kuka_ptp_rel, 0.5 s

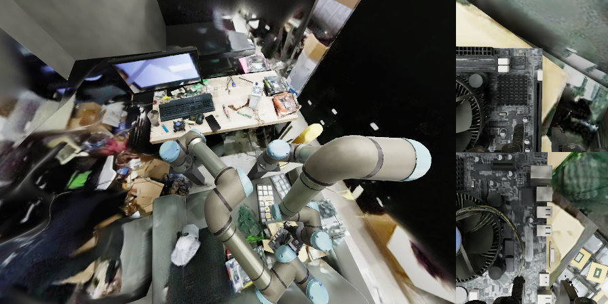R joints 265 -66 132 -159 -92 225, -447 -396 -72, -2 4 -100, 76 65 1, 32. L joints -52 -21 38 -107 -90 -182, -598 -337 -71, 0 0 -100, -65 76 0, 26. Camera -294 -4 874, 39 -2 -92, -2 -100 1

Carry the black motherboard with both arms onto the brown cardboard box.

R: PTP_REL {A1 0.01, A2 -0.75, A3 -0.16, A4 0.97, A5 -0.02, A6 0.01}
R: GRIP(32.5)
L: PTP_REL {A1 0.05, A2 -0.25, A3 -0.14, A4 0.42, A5 0.05, A6 0.01}
L: GRIP(26.0)
